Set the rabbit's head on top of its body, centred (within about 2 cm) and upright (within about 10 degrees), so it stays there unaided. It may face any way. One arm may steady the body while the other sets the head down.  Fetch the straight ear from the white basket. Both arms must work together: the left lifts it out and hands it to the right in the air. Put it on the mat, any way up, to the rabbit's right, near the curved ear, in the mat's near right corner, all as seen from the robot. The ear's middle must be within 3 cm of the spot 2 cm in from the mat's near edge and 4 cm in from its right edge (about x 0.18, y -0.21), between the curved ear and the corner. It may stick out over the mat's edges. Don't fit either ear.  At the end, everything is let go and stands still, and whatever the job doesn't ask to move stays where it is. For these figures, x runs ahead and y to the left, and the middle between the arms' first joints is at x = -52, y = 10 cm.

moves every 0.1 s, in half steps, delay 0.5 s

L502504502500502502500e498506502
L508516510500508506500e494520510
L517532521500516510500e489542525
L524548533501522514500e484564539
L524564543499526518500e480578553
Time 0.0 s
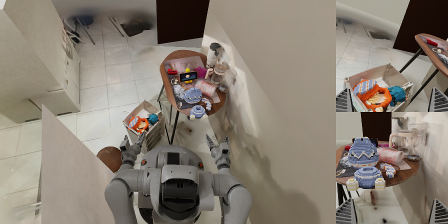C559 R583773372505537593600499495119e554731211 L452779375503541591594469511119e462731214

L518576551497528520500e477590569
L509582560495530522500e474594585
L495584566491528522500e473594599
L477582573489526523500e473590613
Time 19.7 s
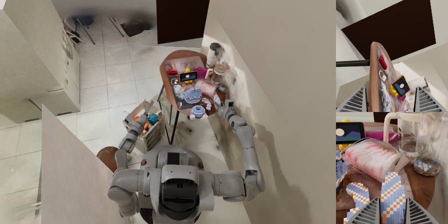C559 R600789446489554583599501513040e610761297 L475771427536512592538408497074e444770265

R498512506
R498510506
R498508506
R498508504
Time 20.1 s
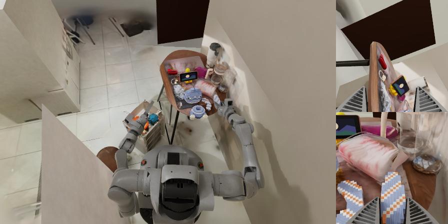C559 R601793449489555583599500513040e609760300 L475771427536512592538408497074e444770265

R498508504
R498508504
hold
hold
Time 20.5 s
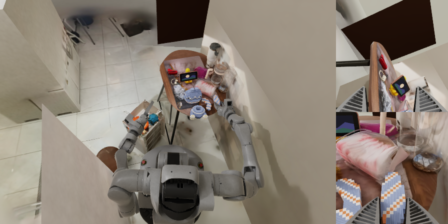C559 R602796450489555583599500513040e609761300 L475771427536512592538408497074e443770264

hold
hold
R498500500498500500519
R500500500498500500519
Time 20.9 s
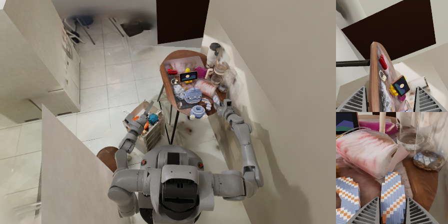C559 R602797451489555583599500513040e608761300 L475771427536512592539408497074e443770264

R500500498498500500518
R500502498498500500505
hold
hold
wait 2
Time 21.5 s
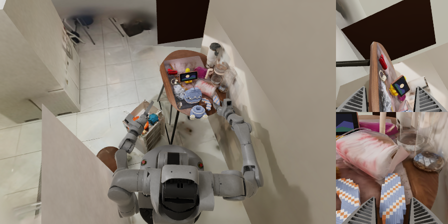C559 R601797451489556582599500513055e608761301 L475771427536512592538408497074e443770264

hold
R502484490502500500500
R503466480504500500500
R500444462506500500500
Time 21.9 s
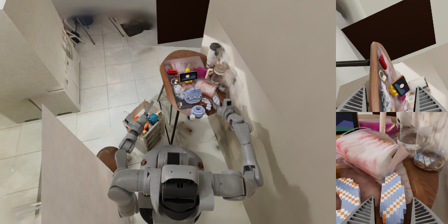C559 R601797451489556582599500513057e608760301 L475771427536512592538408497074e443770264

R492432448508500500500
R466448456506498500500
R442470465504496502500
R445474475504496502500
R443478481504496502500
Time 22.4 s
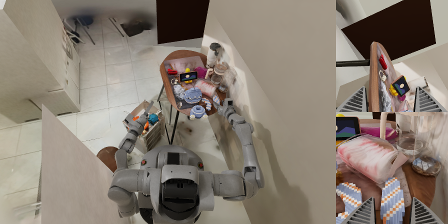C559 R602791449489554584599500513057e609761299 L475771427536512592538408497074e443770264

R435482483506496502500
R433486485504496502500
R435484485504496502500
R431480485506496502500
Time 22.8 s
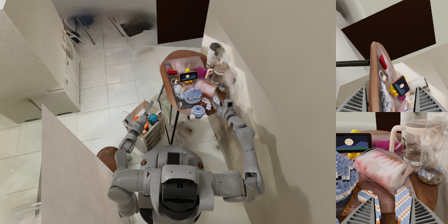C559 R595780442488550586599500514057e608762294 L475771427536512592538408497074e443770264

R433480485506496502500
R443486487
R451486488504498500500
R456482492e500502496
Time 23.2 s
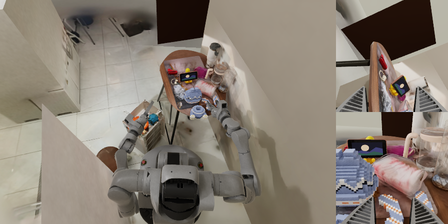C559 R583776439486547587599500516057e604765292 L475771427536512592538408497074e443770264

R468486495e504498498
R476488497504498502500
R486488499
R488494497
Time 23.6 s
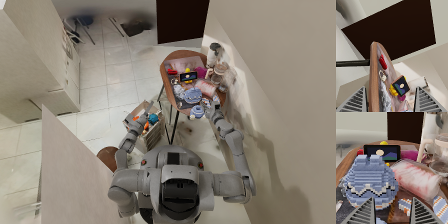C559 R570772436483544588598500519057e600767291 L475771427536512592538408497074e443770264

R488496497
R486496497
R488494499
R488492499e508496498
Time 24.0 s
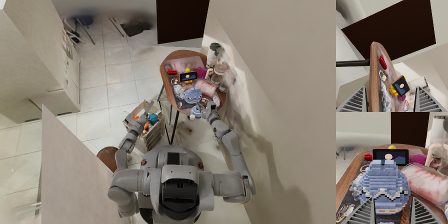C559 R564770435482542589598500520057e599768291 L475771427536512592538408497074e443770264

R488492499502498500500e512496497
R492490500
R492494498
R496496500
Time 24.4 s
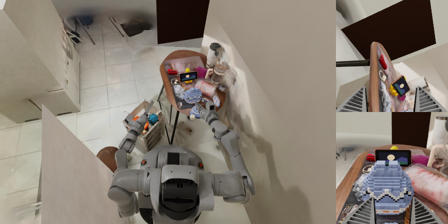C559 R562770435482542589598500520057e598768291 L475771427536512592538408497074e443770264

hold
hold
R502496502
R502496502
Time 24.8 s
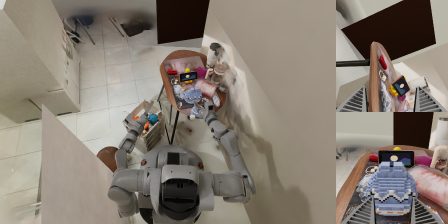C559 R559769434481541589598500521057e599767291 L475771427536512592538408497074e443770264

hold
R497494518508502502540
R492492536516502503540
R486496553520500505525
R487498563522500505508
R490496552518500505500
R494496548512502503500
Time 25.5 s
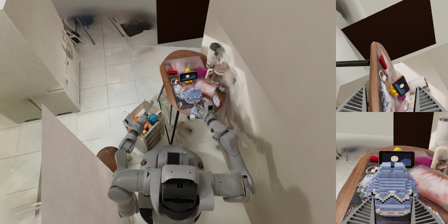C559 R559768435481540590598500521066e599768291 L475771427536512592538408497074e443770264

R494502546506502502500
R492500540
R496498534504500502500
R497498522
